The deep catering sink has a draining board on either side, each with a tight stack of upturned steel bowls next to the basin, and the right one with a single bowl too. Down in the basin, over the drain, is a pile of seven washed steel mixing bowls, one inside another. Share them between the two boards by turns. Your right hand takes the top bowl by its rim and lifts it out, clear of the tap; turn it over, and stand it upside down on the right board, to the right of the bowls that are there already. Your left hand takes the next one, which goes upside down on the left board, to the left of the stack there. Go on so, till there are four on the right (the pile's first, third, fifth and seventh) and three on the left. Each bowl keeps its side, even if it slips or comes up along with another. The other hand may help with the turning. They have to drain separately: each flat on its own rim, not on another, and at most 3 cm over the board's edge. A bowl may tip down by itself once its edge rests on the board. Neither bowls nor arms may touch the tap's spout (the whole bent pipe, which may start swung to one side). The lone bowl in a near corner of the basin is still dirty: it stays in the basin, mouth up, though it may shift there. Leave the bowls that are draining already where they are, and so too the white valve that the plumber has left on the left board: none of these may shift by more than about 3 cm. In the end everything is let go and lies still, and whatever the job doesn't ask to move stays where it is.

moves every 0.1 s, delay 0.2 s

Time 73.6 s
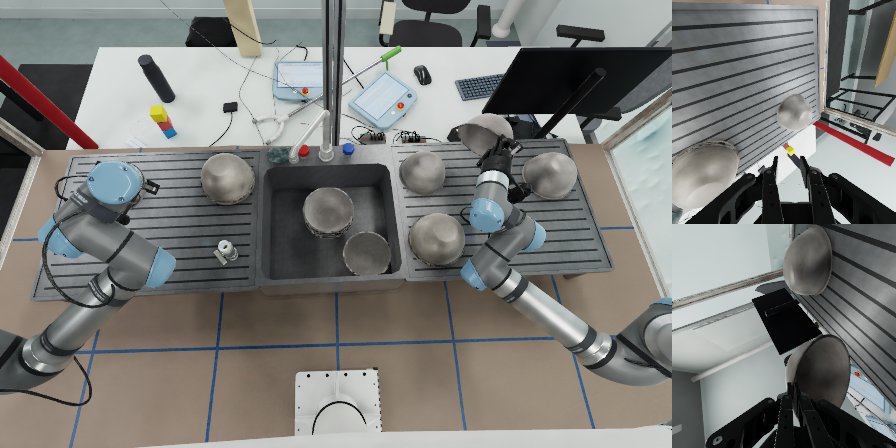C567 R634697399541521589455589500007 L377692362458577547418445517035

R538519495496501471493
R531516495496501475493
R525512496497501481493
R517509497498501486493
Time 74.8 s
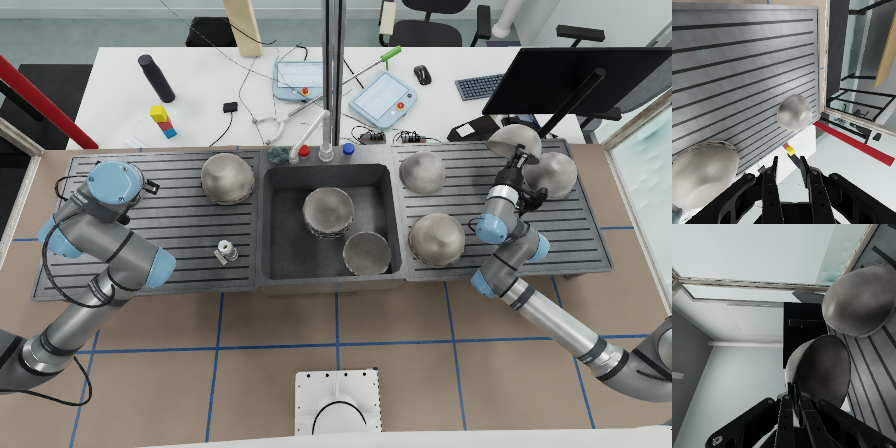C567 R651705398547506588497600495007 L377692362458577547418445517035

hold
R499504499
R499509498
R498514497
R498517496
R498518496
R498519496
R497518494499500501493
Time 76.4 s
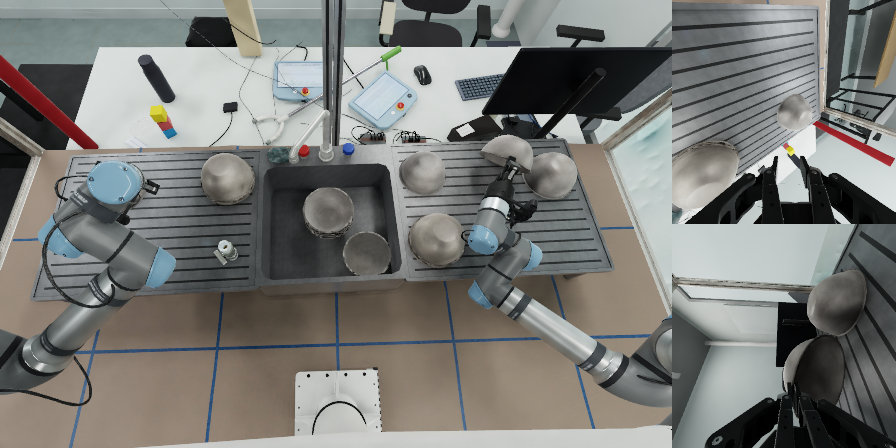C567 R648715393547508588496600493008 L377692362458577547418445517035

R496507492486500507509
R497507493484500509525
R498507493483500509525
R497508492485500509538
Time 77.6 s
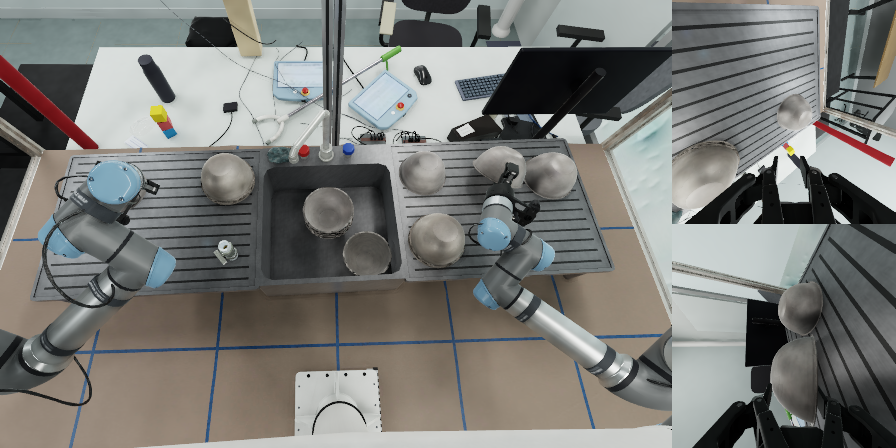C567 R644723387543539581482592465066 L377692362458577547418445517035

R492511485486500508500
R491503484486500508500
R490497484487500508500
R491489483490501508496
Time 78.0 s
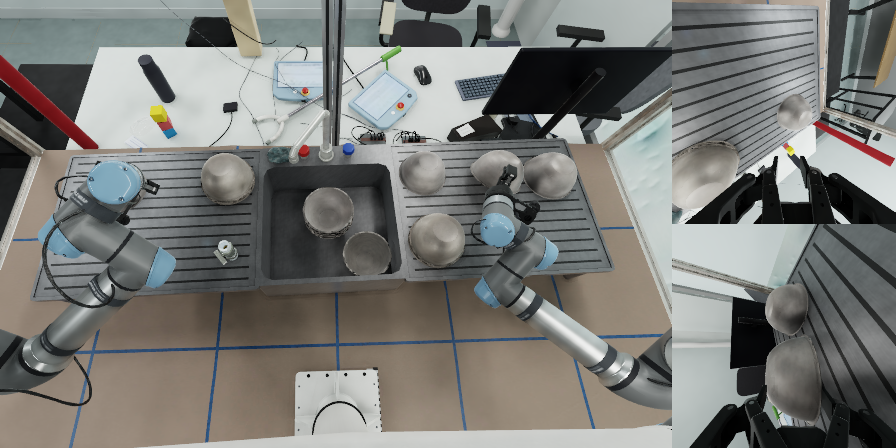C567 R643728384541550576477586456080 L377692362458577547418445517035

R491482481493502508495
R488473478495505510486
R485465474497507511486
R477455472497509514477
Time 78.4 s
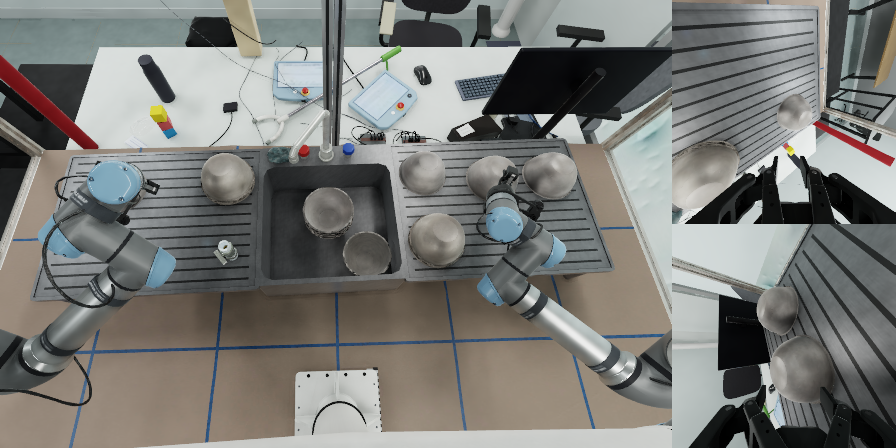C567 R641727379538561570471579447081 L377692362458577547418445517035

R469446470497511517478
R461442472497512519472
R454440475497512520475
R454446480497511518476
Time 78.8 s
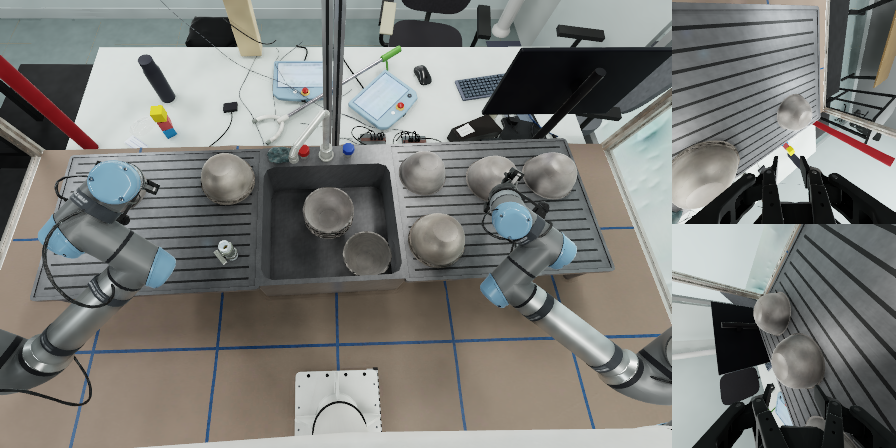C567 R637719374536566566461575446068 L377692362458577547418445517035

R455452486498510516480
R467465491498508512489
R478477495499505508492
R488486497500503504500
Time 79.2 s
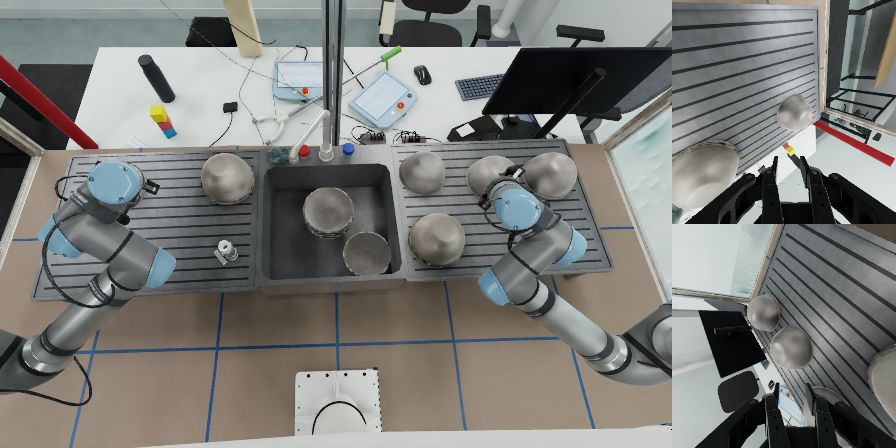C567 R626706368531573561445566449043 L377692362458577547418445517035

R494492498
R498495499
R499497500
R500498500
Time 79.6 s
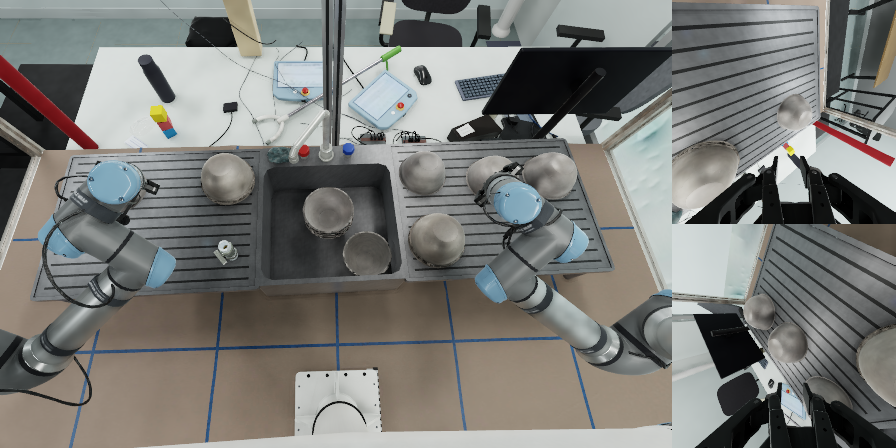C567 R621700367529576559439562451036 L377692362458577547418445517035

hold
hold
hold
hold
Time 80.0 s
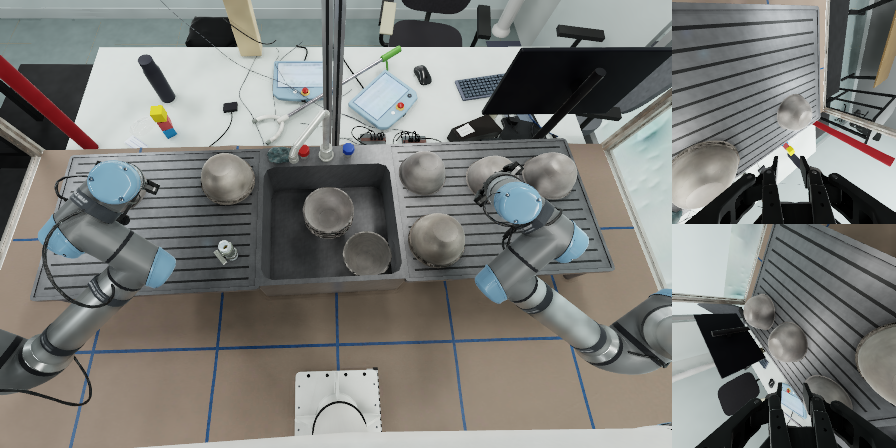C567 R621700366529575559438562451036 L377692362458577547418445517035

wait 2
L501501501
L505502502501499498500
L510505504502498497500
L518510507503496494500
L526514509505494492500
L533519511506492489500
L541523512507491487500
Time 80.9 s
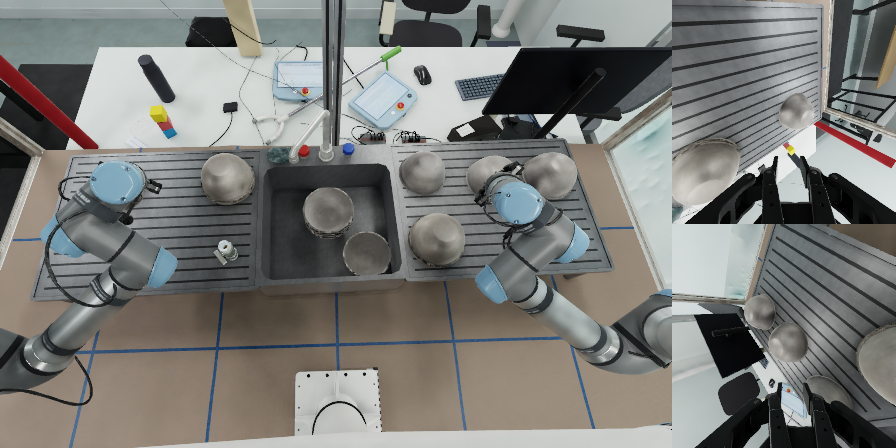C567 R621700367529575559438562451036 L379693363459578547417446515035

L548526513508489485500
L555530514508487483500
L561533513509486480500
L567537513509484478500
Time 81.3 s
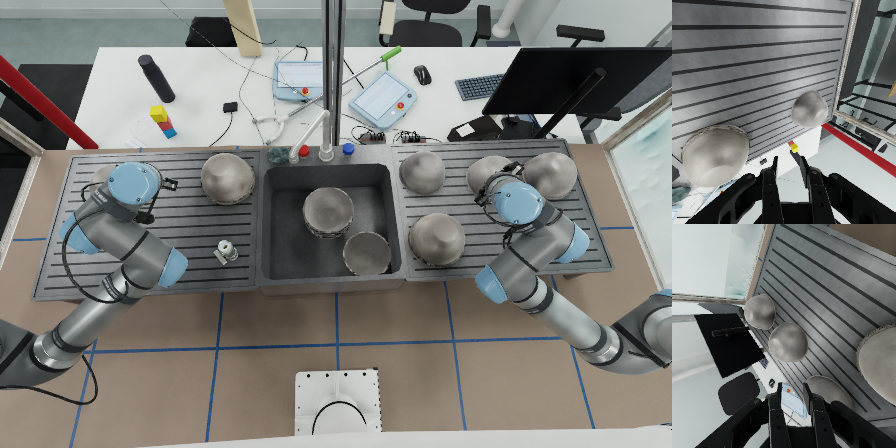C567 R621700367529575559438562451036 L388698366463579549411454506035

L572540511509483476500
L578542508509481475500
L582544505508480474500
L586545502507479472500
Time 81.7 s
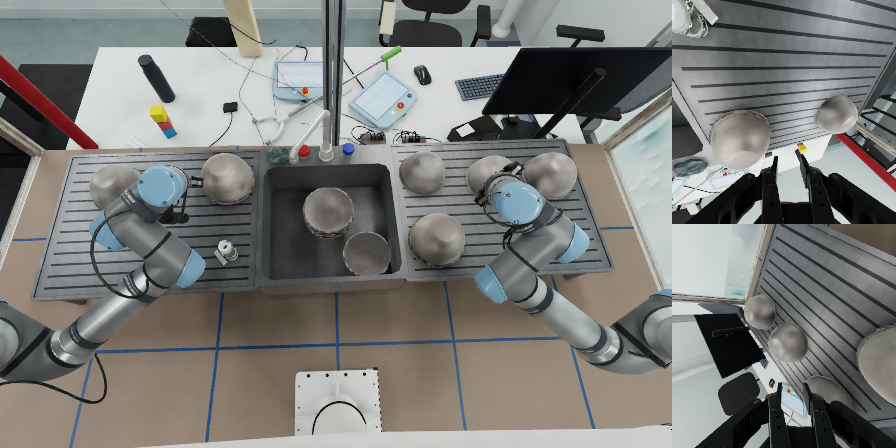C567 R621700367529575559438562451036 L401705369469580551405468493035

L588547499506478471500
L590547495505478470500
L592548491503477470500
L593548487502477470500
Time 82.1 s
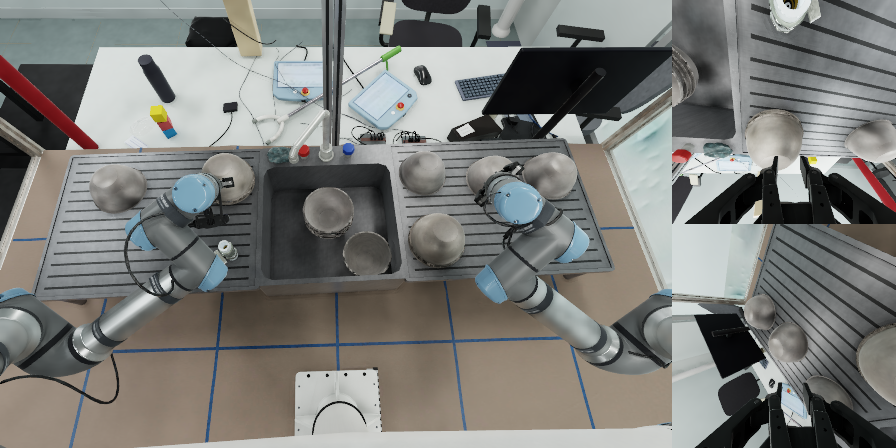C567 R621700367529575559438562451036 L421716371479583552404491475035

L592547483500476470500
L591546479499476470500
L589544476498476471500
L587542473497477472500
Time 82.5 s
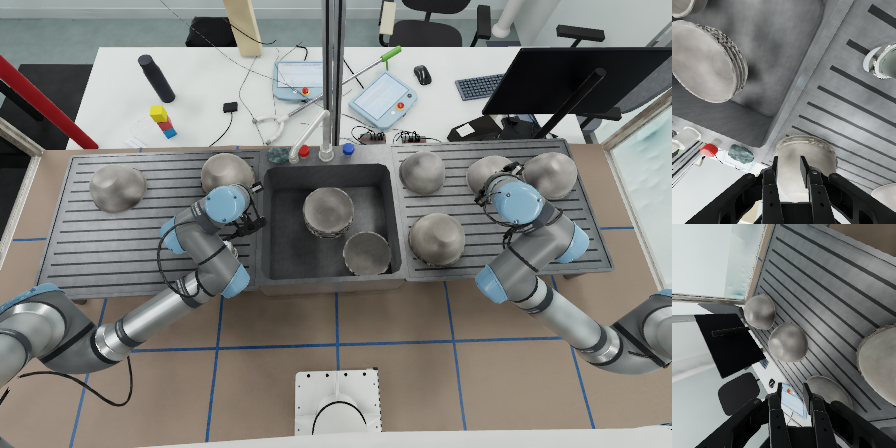C567 R621700367529575559438562451036 L445729369491585552413518455035

L584540471496477473500
L580537470495478474500
L575535469494479476500
L570532469494480477500
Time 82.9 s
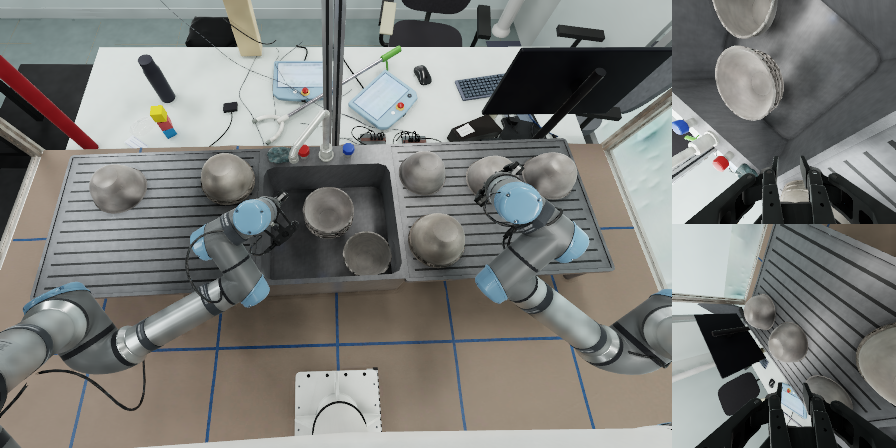C567 R621700367529575559438562451036 L466739363502587549430536439035

L564529469494482479500
L557525471494484482500
L549521474494486484500
L541517477495488487500
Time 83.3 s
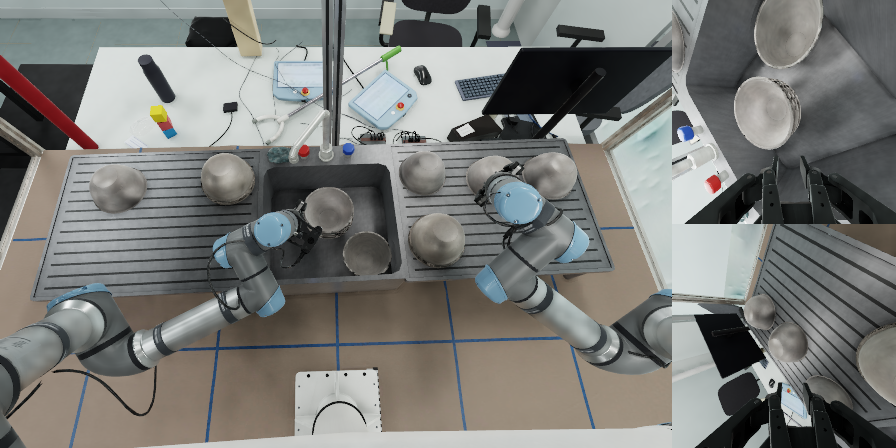C567 R621700367529575559438562451036 L481746357510588547447544428035

L533514481495491490500
L524510486496493493500
L516506491498496495500
L509504495499498497500
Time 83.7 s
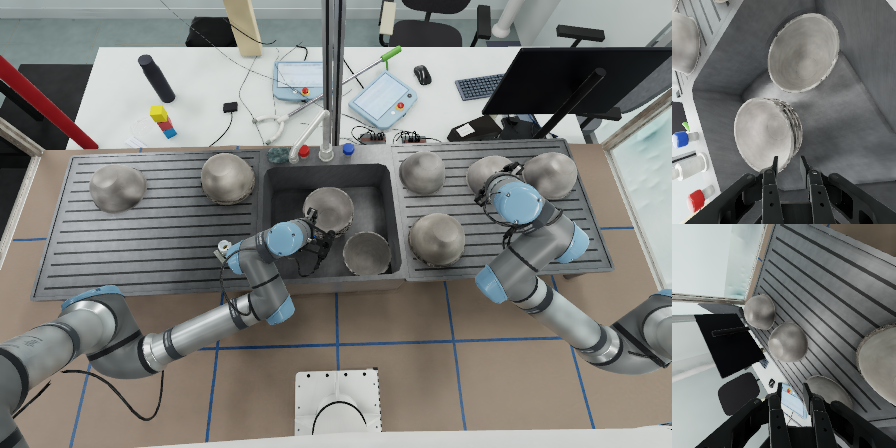C567 R621700367529575559438562451036 L494751351516588544463547420035

L505502497
L503501499
hold
hold
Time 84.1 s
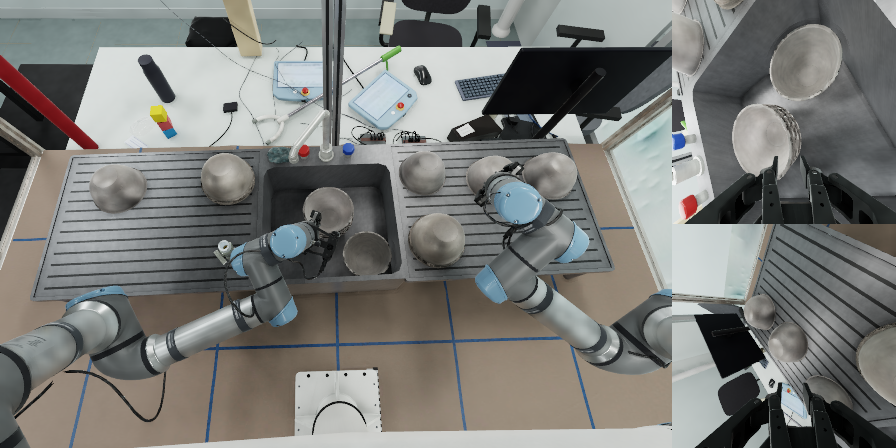C567 R621700367529575559438562451036 L496752349518588544466547419035

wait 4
L501504501
L503509503499499500500
L504513504
L505517505498499499500
L505518505
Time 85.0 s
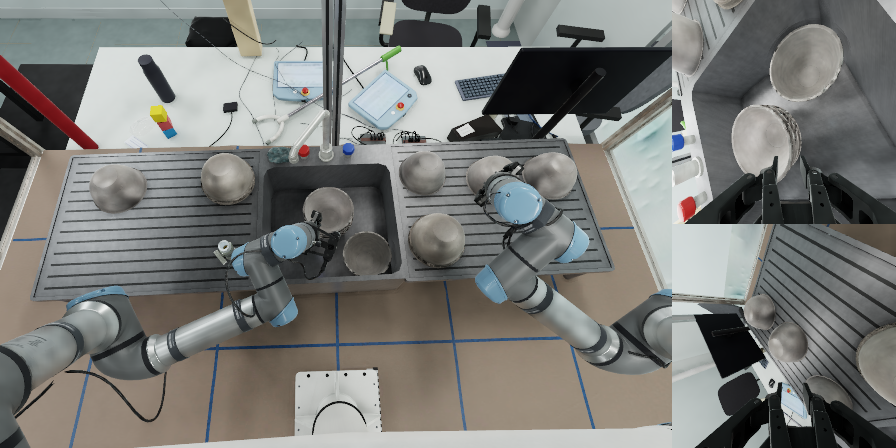C567 R621700367529575559438562451036 L497753349518588544466547418035

L506519505
L505517505
L504515505
L503511504499500499464
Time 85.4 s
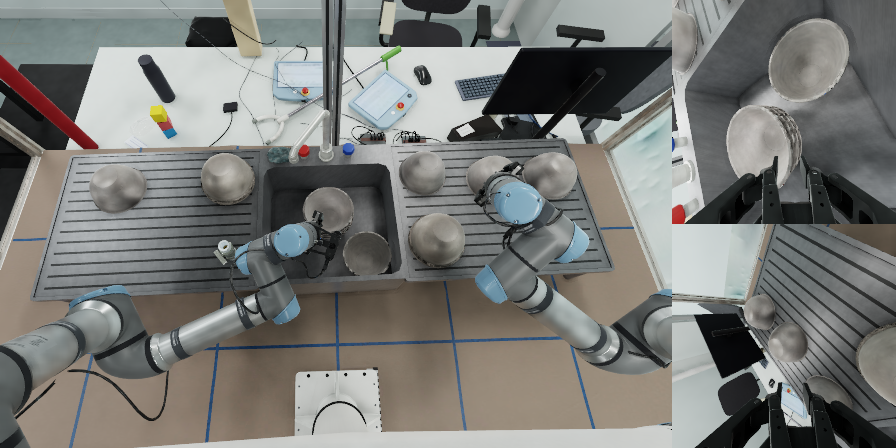C567 R621700367529575559438562451036 L498757350518589543467546418035

L502508503499500500464
L501506502499500500464
L501504502
L500501501500500500480
